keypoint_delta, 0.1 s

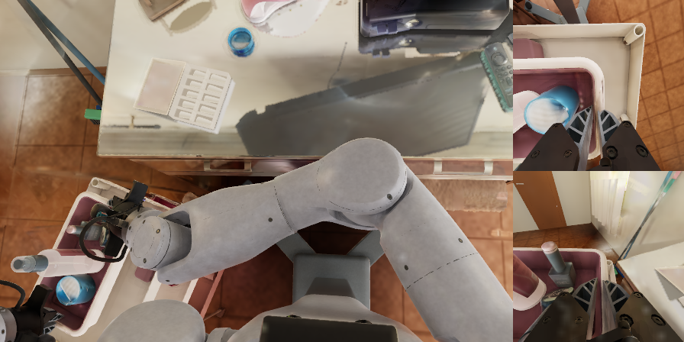R -437 737 80, -76 55 34, 40 -1 92, 5. L -533 744 -132, -1 100 0, -40 0 -92, 5. Camera 877, -18 97 19, 98 18 0

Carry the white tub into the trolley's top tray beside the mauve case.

R500519499502501505498501495 L501518499502501505498501495
